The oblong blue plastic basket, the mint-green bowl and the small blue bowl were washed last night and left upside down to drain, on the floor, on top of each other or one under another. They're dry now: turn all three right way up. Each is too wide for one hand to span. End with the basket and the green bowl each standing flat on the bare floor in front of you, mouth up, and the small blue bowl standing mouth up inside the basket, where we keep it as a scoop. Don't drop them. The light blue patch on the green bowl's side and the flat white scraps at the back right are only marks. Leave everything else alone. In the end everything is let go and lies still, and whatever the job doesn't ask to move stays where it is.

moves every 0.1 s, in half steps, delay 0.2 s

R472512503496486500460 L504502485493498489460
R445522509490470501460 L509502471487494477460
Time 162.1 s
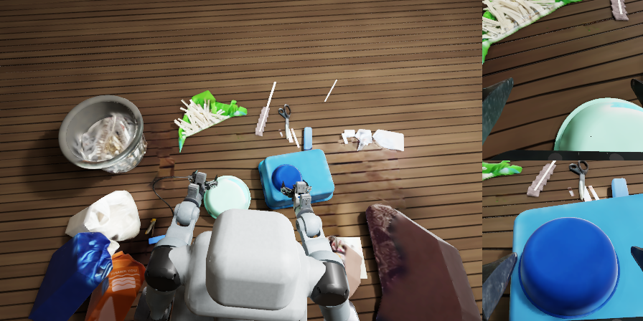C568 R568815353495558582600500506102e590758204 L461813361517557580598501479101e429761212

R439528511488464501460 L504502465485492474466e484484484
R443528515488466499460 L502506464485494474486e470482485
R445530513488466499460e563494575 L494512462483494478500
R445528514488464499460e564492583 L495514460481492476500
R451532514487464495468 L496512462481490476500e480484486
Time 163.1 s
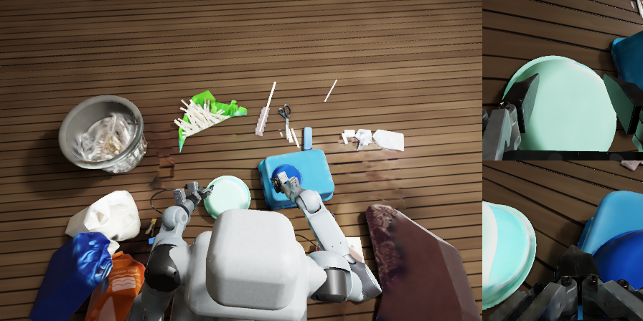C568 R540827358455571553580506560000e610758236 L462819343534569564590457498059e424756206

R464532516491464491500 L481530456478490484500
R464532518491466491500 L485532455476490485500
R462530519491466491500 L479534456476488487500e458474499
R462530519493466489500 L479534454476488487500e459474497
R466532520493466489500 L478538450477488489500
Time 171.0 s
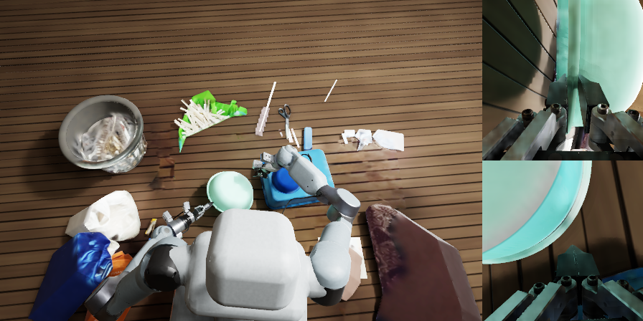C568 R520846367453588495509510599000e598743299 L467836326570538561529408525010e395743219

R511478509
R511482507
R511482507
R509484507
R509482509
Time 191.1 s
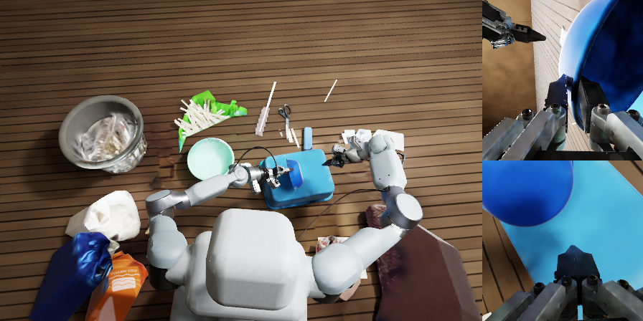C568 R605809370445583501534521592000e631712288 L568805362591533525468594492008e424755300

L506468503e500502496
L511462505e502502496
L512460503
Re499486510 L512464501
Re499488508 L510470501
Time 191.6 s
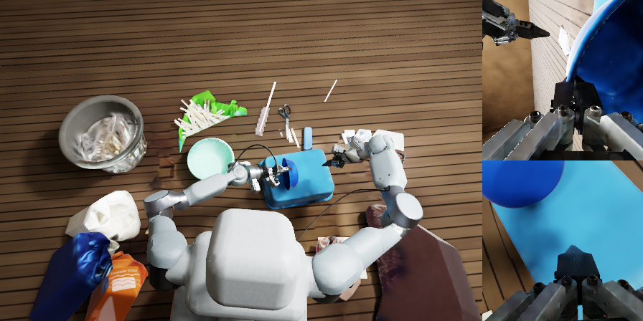C568 R605809370445584501534521592000e631711288 L567803362591535525467594491002e423755299

R504502500 L508476503
L510476503
L511476505
L511476505
L508480503
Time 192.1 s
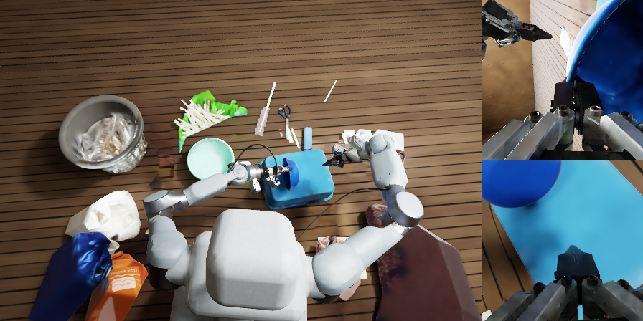C568 R606809370445584501534521592000e631710288 L567801362591534524467594491002e423754299

L506488501
L504494500
L502496500
hold
hold
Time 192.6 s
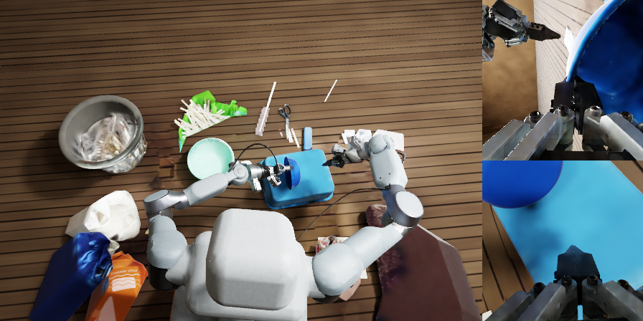C568 R605809370445583501534521592000e631710289 L568799362591533525469595492002e422754299

hold
L471494491486494502499
L444490482470490502499
L456492485480494500499
L462494482480492500499
L449498474468488500499
L435504475464486502499
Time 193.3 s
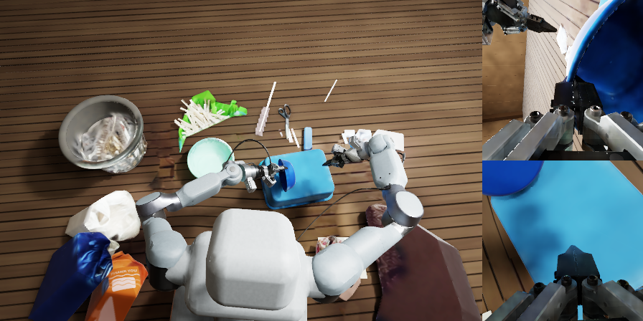C568 R605809370445583501534521592000e631710289 L560797361590537525469592476002e416753296

L439502475464486502499
L443502475464486500499
L441506477464486502499
L441510477466484502499
L443508477466484502499
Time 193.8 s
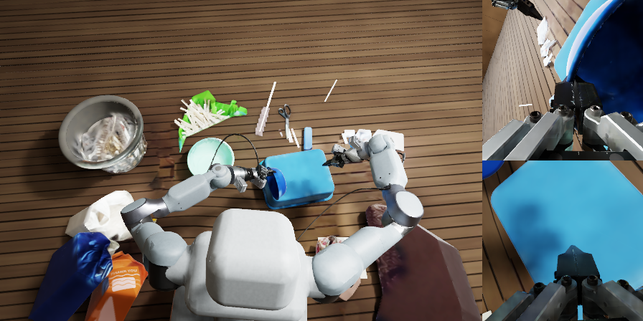C568 R605809370445583501534521592000e631710289 L545797355586545523474578443002e405750289

L445512474464484502499
L447510478466482502499
L447514478466482504499
L447518476466482504499
L447518478468480504499e478494464
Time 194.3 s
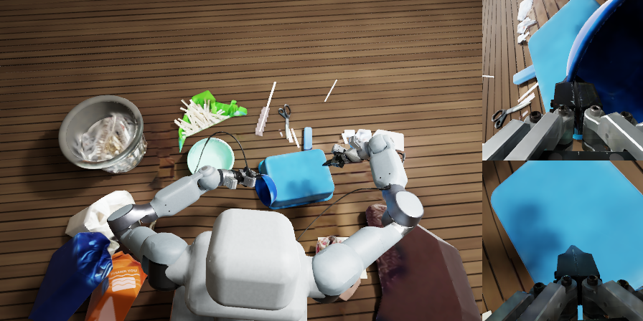C568 R605809370445583501534521592000e631710289 L530800351582553521485555418002e396746282

L449520476468480504499e480496464
L451518476466480502499
L449520480468478504499
L450524482468478504499
L453524479468478504499
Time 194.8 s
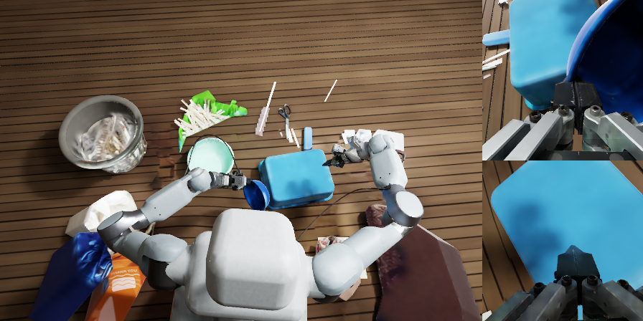C568 R605809370445583501534521592000e631710289 L517804346577562519501528404002e391744274

L451526480468476506499
L453524479470476504499
L455526481470476504499
L453530481470474505499
L456530483472474505499
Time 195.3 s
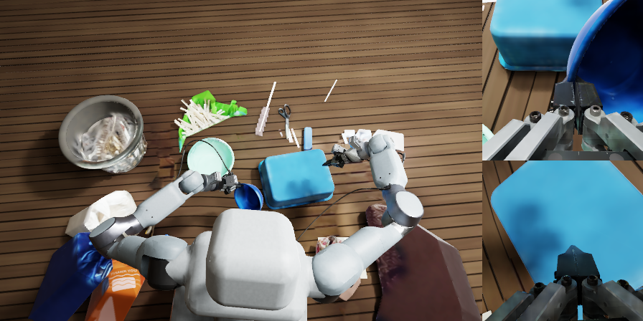C568 R605809370445583501534521592000e631710289 L505810342571569516522500403002e387742268

L457530481472474505499
L458532483472472505499
L458534483472472505499e488488487
L459536481472472505499e485482494
L455540481473472507499
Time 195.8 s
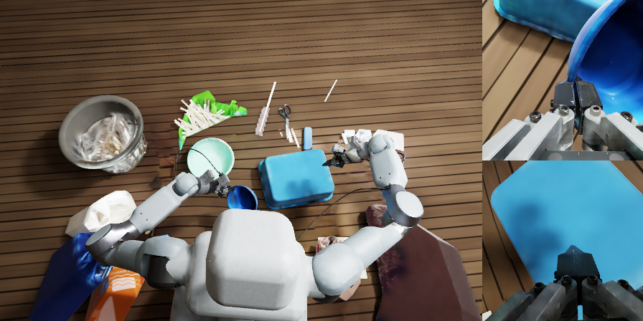C568 R605809370445583501534521592000e631710289 L495817338564576515546478414002e385741263

L459540481474472505499
L458542483475472507499
L460544483475470507499e484472518
L460544485477470509499
L462546484477470509499
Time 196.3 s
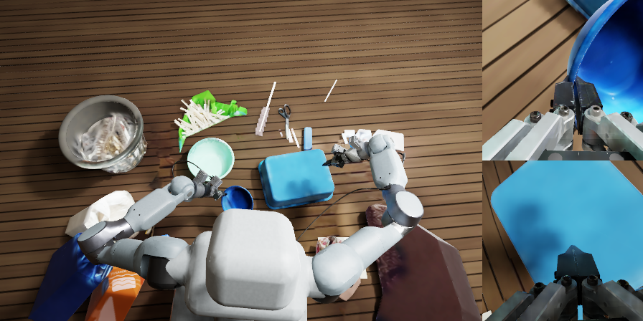C568 R605809370445583501534521592000e631710289 L485826334557581512568462438002e381735264

L466546484477470507499e498498502
L466548484479470507499
L464550486479468507499
L468552486479466507499
L468552486479466509499e503502512
